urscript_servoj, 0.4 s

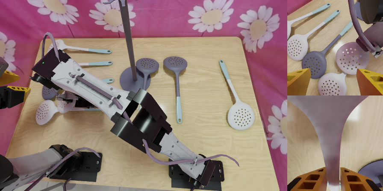R joints 61 139 134 -92 4 -28, 224 152 88, 0 -12 -99, 100 0 0, 14. L joints 53 82 79 -89 42 92, 223 349 224, 52 -40 -75, -61 -79 0, 60. Camera 64 -47 614, 34 5 -94, 6 -100 -3
servoj([1.0583, 2.4256, 2.3468, -1.6028, 0.0652, -0.4969]) # right
rq_move(216) # right
servoj([0.9325, 1.4269, 1.3823, -1.5521, 0.7290, 1.6080]) # left
rq_move(92) # left

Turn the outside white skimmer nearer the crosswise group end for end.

servoj([1.0154, 2.3829, 2.3108, -1.6017, 0.0218, -0.1386]) # right
rq_move(230) # right
